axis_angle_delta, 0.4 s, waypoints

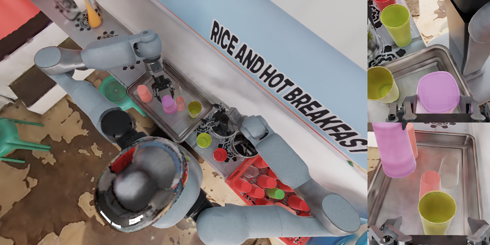R 336 72 214, -7 71 -71, 100 10 0, 91. L 236 248 256, -18 -43 -88, -91 40 -1, 58. Camera 67 -34 1142, 16 16 -98, 69 -73 -1

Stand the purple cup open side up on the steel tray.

right position: -0.6 -1.9 1.8; rotation: 0.77 0.46 -0.43 10.8; gripper: 10.1
left position: 1.0 -2.1 1.5; rotation: -0.74 0.51 0.43 12.7; gripper: 4.7
